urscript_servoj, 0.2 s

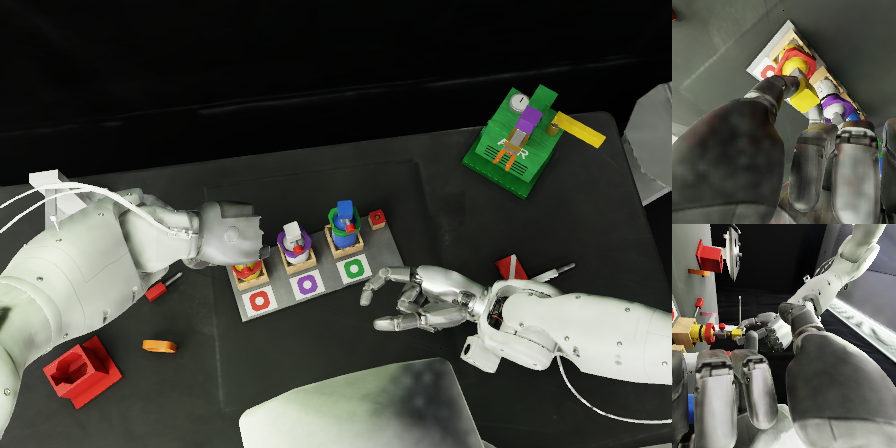R joints 83 -64 -29 110 -27 -6 24, 322 -59 173, -25 97 1, -79 -20 58, 38, tips -54 -71 200, -51 -117 200, -27 -76 100, -7 -79 93, 14 -82 84. L joints 129 -27 -64 89 -114 -31 24, 462 122 135, 27 2 -96, 16 -99 2, 19, tips -44 81 193, -44 109 194, -26 77 98, -6 78 94, 16 80 88. Camera 170 25 1028, 32 -6 -94, -18 -98 0
servoj([1.4523, -1.1111, -0.4981, 1.9236, -0.4707, -0.1009, 0.4246]) # right
rq_move(154) # right
set_thumb([-0.054, -0.071, 0.200]) # right
set_index([-0.051, -0.117, 0.200]) # right
set_middle([-0.027, -0.076, 0.100]) # right
set_ring([-0.007, -0.079, 0.093]) # right
set_little([0.014, -0.082, 0.084]) # right
servoj([2.2578, -0.4699, -1.1166, 1.5554, -1.9837, -0.5348, 0.4178]) # left
rq_move(204) # left
set_thumb([-0.044, 0.081, 0.193]) # left
set_index([-0.044, 0.109, 0.194]) # left
set_middle([-0.026, 0.077, 0.098]) # left
set_ring([-0.006, 0.078, 0.094]) # left
set_little([0.016, 0.080, 0.088]) # left

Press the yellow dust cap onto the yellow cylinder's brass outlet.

rq_move(147) # right
set_index([-0.051, -0.117, 0.199]) # right
set_little([0.014, -0.082, 0.085]) # right
servoj([2.2557, -0.4500, -1.1394, 1.5493, -1.9733, -0.5549, 0.4034]) # left
rq_move(255) # left
set_index([-0.043, 0.109, 0.194]) # left
set_middle([-0.026, 0.077, 0.099]) # left
